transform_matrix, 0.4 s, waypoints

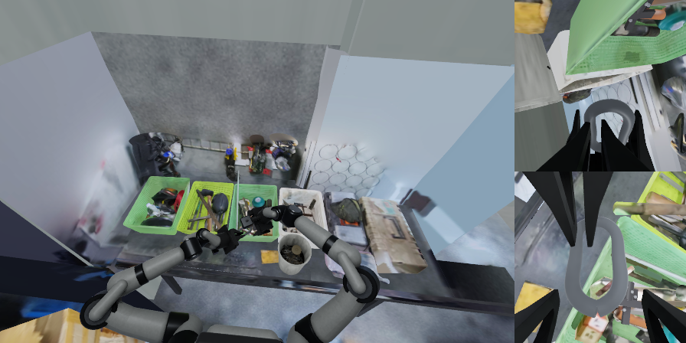R 440 9 196, -3 50 -87, 84 49 25, 67. L 399 51 196, 55 -65 -52, 83 50 25, 9. Camera -46 -30 1044, 70 4 -71, 7 -100 2
right matrix: -0.547 0.836 -0.030 0.440 0.718 0.488 0.496 0.009 0.430 0.250 -0.868 0.196; gripper: 0.067
left matrix: -0.104 0.828 0.551 0.399 0.568 0.505 -0.650 0.051 -0.817 0.245 -0.523 0.196; gripper: 0.009

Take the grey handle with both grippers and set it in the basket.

right matrix: -0.552 0.833 -0.043 0.437 0.711 0.497 0.497 0.011 0.436 0.244 -0.866 0.198; gripper: 0.068
left matrix: -0.113 0.832 0.544 0.405 0.573 0.502 -0.648 0.039 -0.812 0.238 -0.534 0.185; gripper: 0.000
